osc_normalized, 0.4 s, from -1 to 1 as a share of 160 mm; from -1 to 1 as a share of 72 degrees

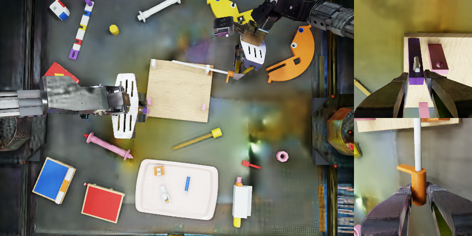R 153 -158 42, -58 31 -75, 77 -10 -63, 14. L 47 88 71, -1 -26 -97, 100 -3 0, 15. Camera -6 -4 846, 4 1 -100, 1 -100 -1

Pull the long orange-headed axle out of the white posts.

[-0.038, -0.363, -0.003, 0.001, 0.003, 0.004, 1.00, 0.000, 0.000, 0.000, 0.000, 0.000, 0.000, 1.00]
